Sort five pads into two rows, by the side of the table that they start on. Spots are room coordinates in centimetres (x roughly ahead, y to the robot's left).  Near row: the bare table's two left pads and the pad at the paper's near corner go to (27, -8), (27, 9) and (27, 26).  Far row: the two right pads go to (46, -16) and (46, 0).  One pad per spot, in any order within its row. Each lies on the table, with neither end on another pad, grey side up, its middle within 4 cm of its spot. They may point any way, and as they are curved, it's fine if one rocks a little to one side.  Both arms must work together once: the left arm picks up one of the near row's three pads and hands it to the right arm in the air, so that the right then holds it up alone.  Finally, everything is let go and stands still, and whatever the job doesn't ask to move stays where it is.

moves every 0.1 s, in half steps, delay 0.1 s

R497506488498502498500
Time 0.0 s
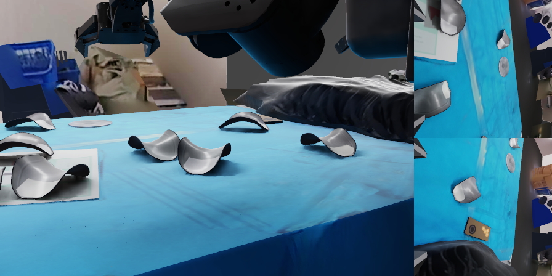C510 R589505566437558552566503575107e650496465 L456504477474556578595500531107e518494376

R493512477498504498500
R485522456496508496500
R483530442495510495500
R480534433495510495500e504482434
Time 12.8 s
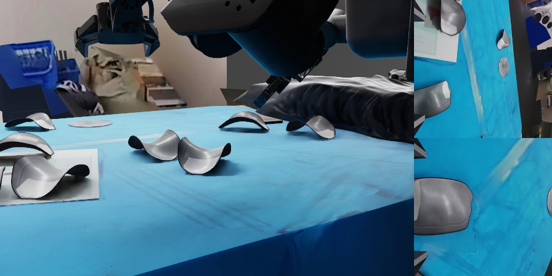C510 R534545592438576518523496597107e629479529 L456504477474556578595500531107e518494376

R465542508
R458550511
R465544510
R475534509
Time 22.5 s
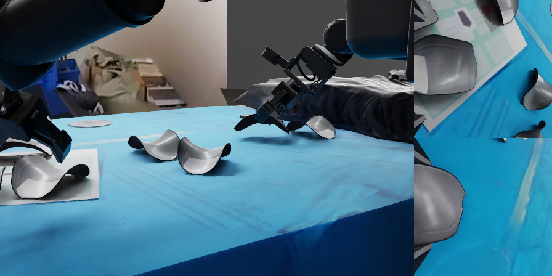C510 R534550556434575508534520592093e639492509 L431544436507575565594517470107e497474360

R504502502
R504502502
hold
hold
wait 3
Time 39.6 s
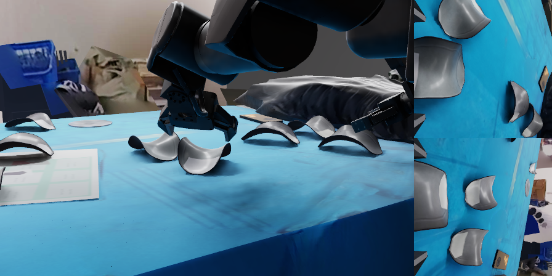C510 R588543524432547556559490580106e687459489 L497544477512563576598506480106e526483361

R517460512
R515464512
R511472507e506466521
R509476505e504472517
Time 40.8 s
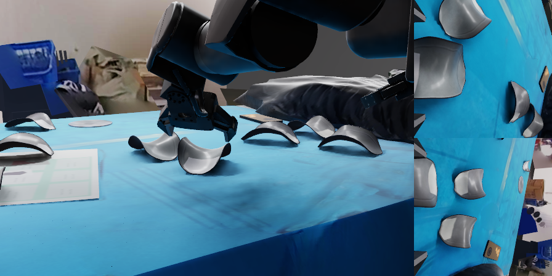C510 R594531529432547556559490580106e688445501 L497544477511564576598507480106e526483361

R500494500 Le490498497
Le490498497
hold
hold
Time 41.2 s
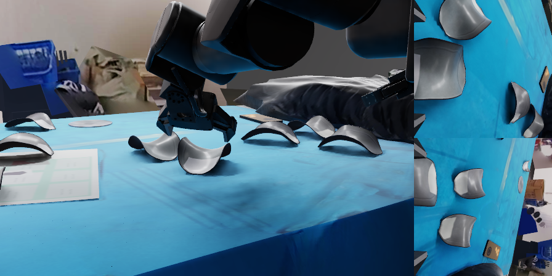C510 R594531528432547556559490580106e688444503 L497544477511564576598507480106e525483361

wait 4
L503510512500504500500
L505520523500506502500
L507532541500506502500
L510540552
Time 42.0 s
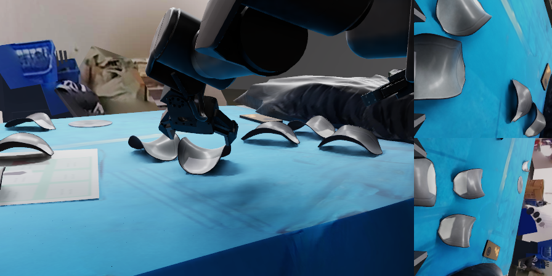C510 R594531528432547556559490580106e688444503 L499548480513564576597507477106e523486364

L507534545
L506524535
L502512518502502500494
L499502508502502500494
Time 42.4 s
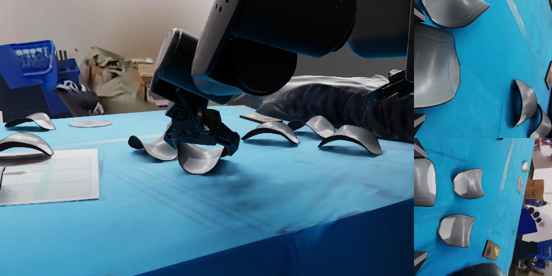C510 R594531529432547556559490580106e688444503 L500553487514564576597507476105e521490369

L498500502500500500487
L498498502500500500487
L500498502500500500487
L500498502500500500487
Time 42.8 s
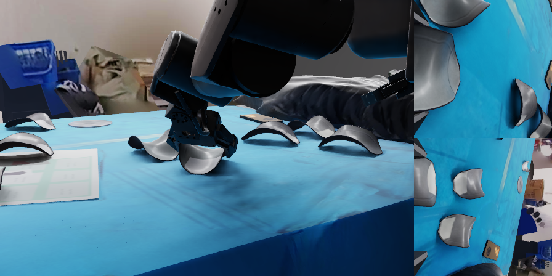C510 R594531529432547556559490580106e688444503 L500553487514564576597507476097e521490370

L500498502500500500494
L500498502500500500494
L500476502500500500494
L500452502502500500504
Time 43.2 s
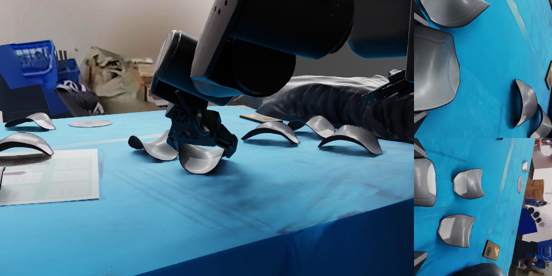C510 R594531529432547556559490580106e688444503 L500553487514564575597507476097e521490370

L498440504
L500442502
L500464502
L500486502
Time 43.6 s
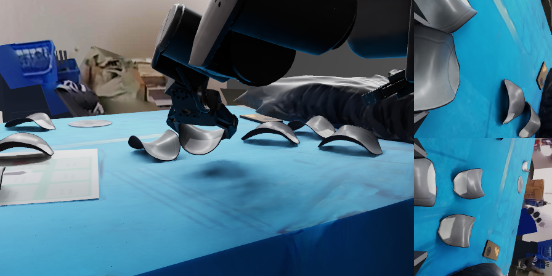C510 R594531529432547556559490580106e688444503 L500542488514563576597507476097e521489368

hold
hold
L507496493
L514494486498498500500
L529494473498494502500
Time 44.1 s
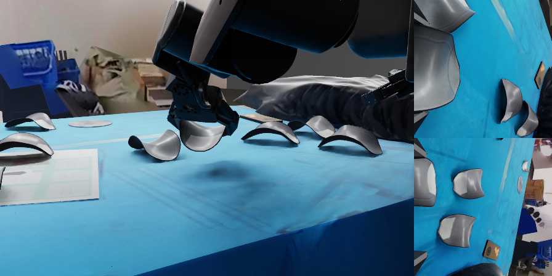C510 R594531529432547556559490580106e688444503 L501542486514564576597507477097e523487366

L540494465500492502500
L554502456500492498500
L554508454500492498500
L552518456498492500500
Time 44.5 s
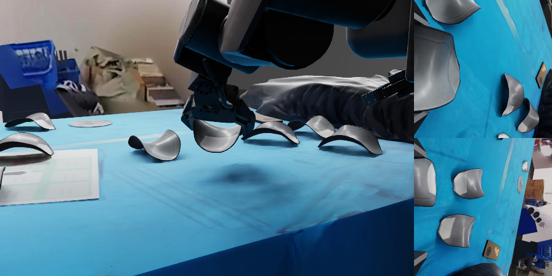C510 R594531529432547556559490580106e688444503 L509542478509564577598508483097e530482360

L543524463498492500500
L531522474e504476480
L520526482498496498500e491486487
L514524488
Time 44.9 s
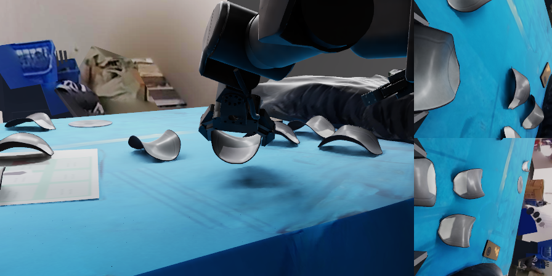C510 R594531529432547556559490580106e688444503 L516546473505564576599507487097e535477355

L513522489
L509520491500498500500
L507516493
L504512496
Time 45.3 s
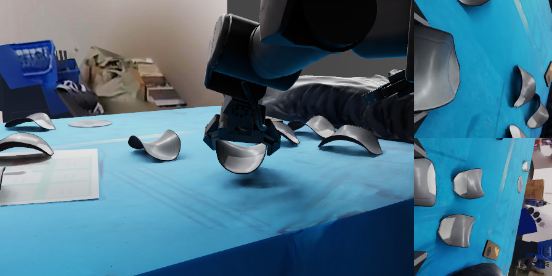C510 R594531529432547556559490580106e688444503 L518550471505564576599507488097e534476355

L504510498e488500499
L502510498e486500498
L502510498
L502512500
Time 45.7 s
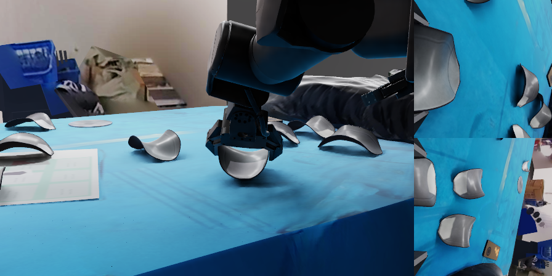C510 R594531529432547556559490580106e688444503 L518552471505565576599507488097e533476355

L502508500
L500502502500500500514
L500500502500500500510
L500498502502500500508
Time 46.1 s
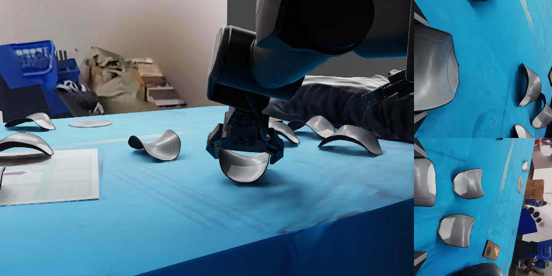C510 R594531529432547556559490580106e688444503 L518553470505565576599507488103e533476355

hold
hold
hold
hold
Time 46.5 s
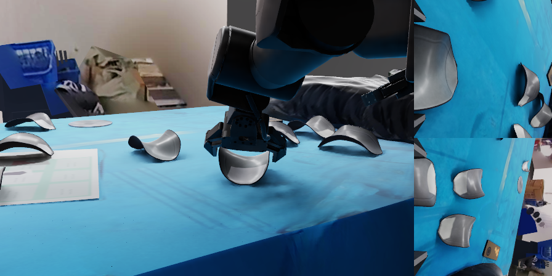C510 R594531529432547556559490580106e688444503 L519553471505564577599507488106e533476355

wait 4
L498486500
L498470502
L489450511500494500500
L480440518500490500500
L468442528502484498500
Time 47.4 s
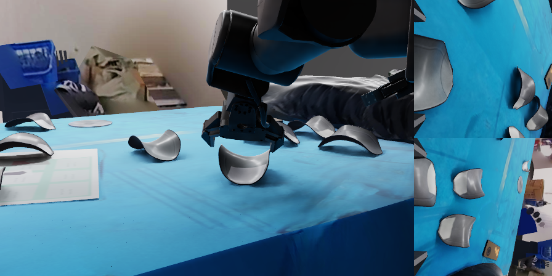C510 R594531529432547556559490580107e688444503 L516545472502565576599507492106e534476355

L460450535504480496500
L449458542504478496500e501532528
L442464544504478496500e490540533
L440472547504478498500
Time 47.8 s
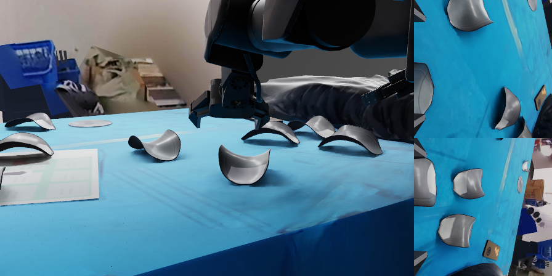C510 R594531529432547556559490580107e688444503 L507538479493564576600503507106e537481360

L440478549504478498500
L442484551504478496500
L438488549504476496500e479546554
L438498547504476496500e471542555
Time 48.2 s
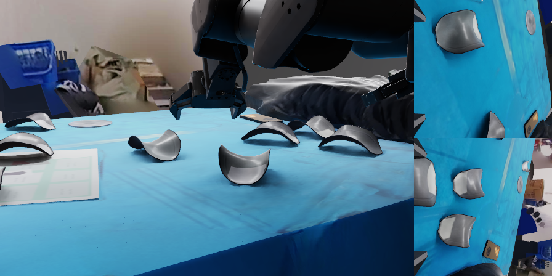C510 R594531529432547556559490580107e688444503 L495535488481563575597500524106e536490370

L438504547502480498500
L440512545502478496500
L446512544504478496500
L466510528502486498500e473516527
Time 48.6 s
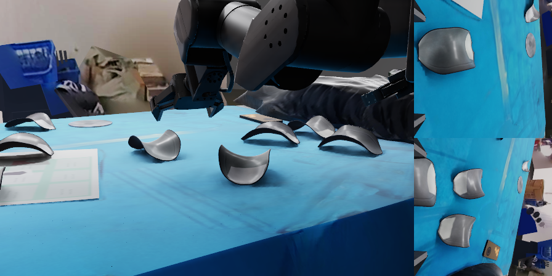C510 R594531529432547556559490580107e688444503 L483538496471562573592498538106e533496380

L473512521502490498500e462510514
L472516519500492500500
L476516519500490498500
L482510518502490498500e476506513
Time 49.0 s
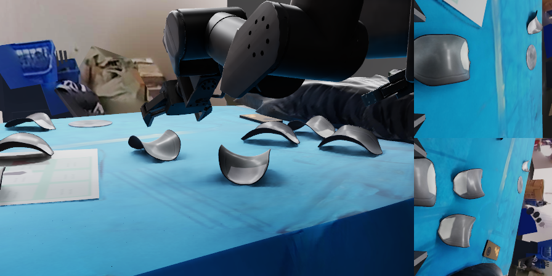C510 R594531529432547556559490580107e688444503 L478541500467562571589497545106e529499385

L486508512502494500500e468502502
L489510509500498500500
L493508509500496500500
L493506507e478500501
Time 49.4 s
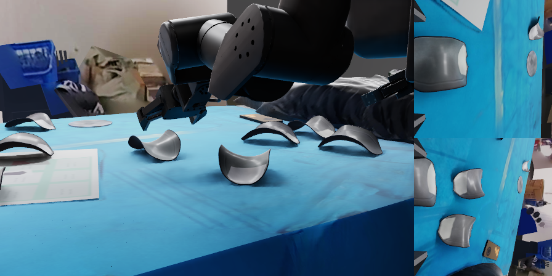C510 R594531529432547556559490580107e688444503 L476542501465562570587496548106e526499386

L493506507500496500500e470498496
L491508507
L495506509502498498500
L497504506
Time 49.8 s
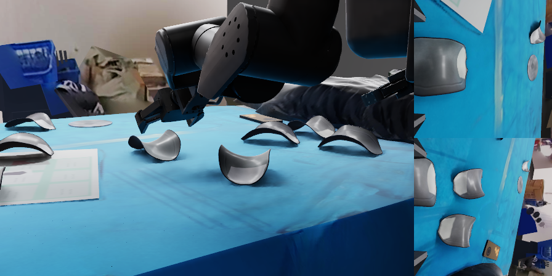C510 R594531529432547556559490580107e688444503 L474544502463562569586495551106e523499386

Le482498496
Le480498496
hold
hold
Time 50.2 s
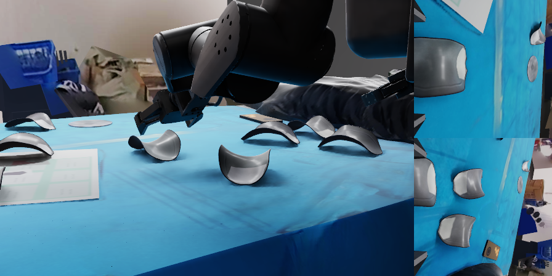C510 R594531529432547556559490580107e688444503 L474544502463562569586495551106e521499386

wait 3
L491508511498500502500
L483518522498500504500
L474530535
L472540545e463508544
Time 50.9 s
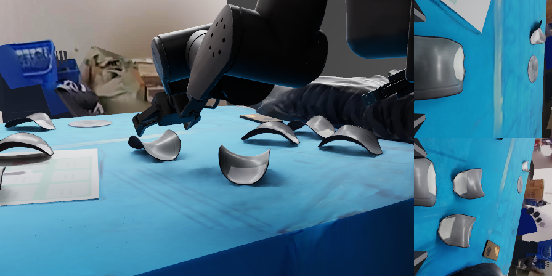C510 R594531529432547556559490580107e688444503 L471548506462562568586497551106e518500390

L479534540e463506538
L482526530
L492514515498500500494
L497504506498500500494
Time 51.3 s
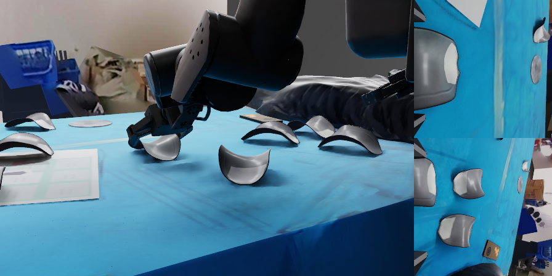C510 R594531529432547556559490580107e688444503 L468553512462562568586497551105e514501396

L502498502500500500487
L502498502500500500487
L502500502500500500487
L502500500500500500487
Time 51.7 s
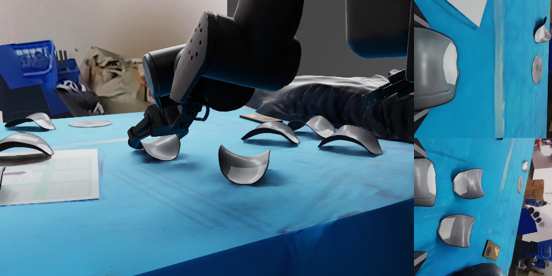C510 R594531529432547556559490580107e688444503 L468553513462563568586497551094e514501396

L502500500500500500494
L502498500500500500494
L502476500500500500494
L502454500500500500504
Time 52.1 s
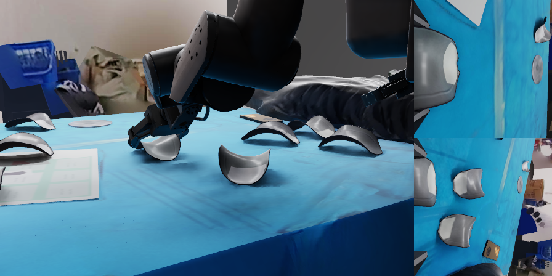C510 R594531529432547556559490580107e688444503 L468552512462563567586497551094e513501396

L498440502
L498440502e481494494
L498462502e481494494
L496484502
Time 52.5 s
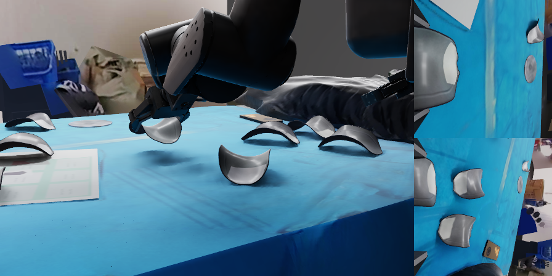C510 R594531529432547556559490580107e688444503 L468542513461563568586497552094e512501396

hold
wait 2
L512498497500504500500
L521494496502508500500
L543490493500516500500
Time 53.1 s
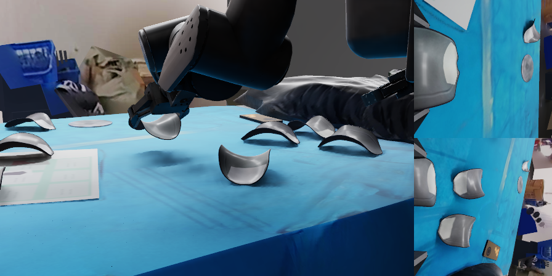C510 R594531529432547556559490580107e688444503 L470541512463562569587497549094e510500394

L558488489500522500500
L570488488500528500500
L572490486500528500500
L574490487500528502500
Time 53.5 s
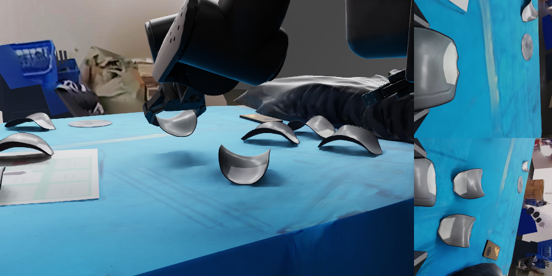C510 R594531529432547556559490580107e688444503 L482539510476562574594497533094e507497388

L572494486500528502500
L574496485500530500500
L572496484500528500500
L572498484500528500500
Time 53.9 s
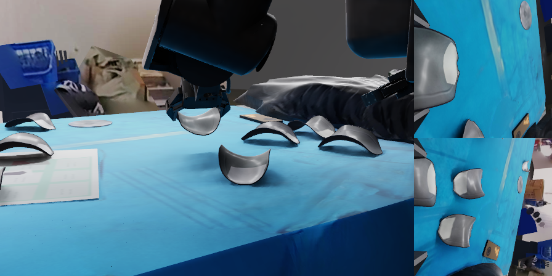C510 R594531529432547556559490580107e688444503 L497538507491562578599497514094e503494383

L574498487500528500500
L574500487500528502500
L574502487500528502500
L574504487500530500500
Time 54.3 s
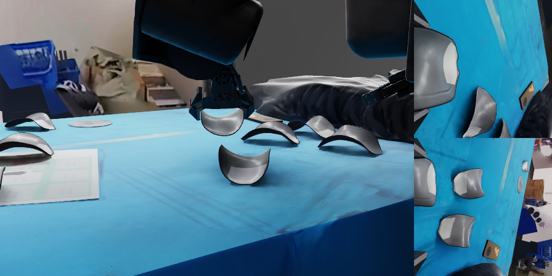C510 R594531529432547556559490580107e688444503 L512538505506562578600498494094e499491380

L572502486500530500500
L572504486500528502500
L572506488500528500500
L574510489500528500500
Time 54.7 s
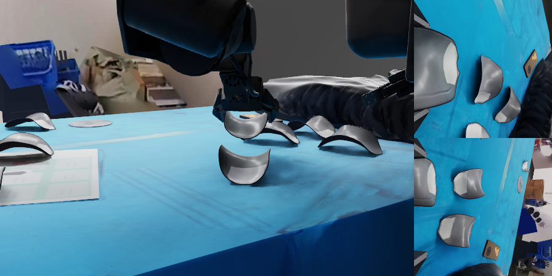C510 R594531529432547556559490580107e688444503 L527539502522563575596497474094e495489381

L570512488500528502500
L570518486500528500500
L568520488500528500500
L562528487500526500500
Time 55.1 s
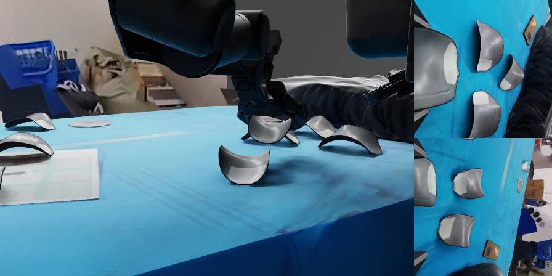C510 R594531529432547556559490580107e688444503 L541542499536563569589497455094e492490384

L554526490500524500500
L537524492500516502500
L528520499502510502500e511510509
L524522499500508500500
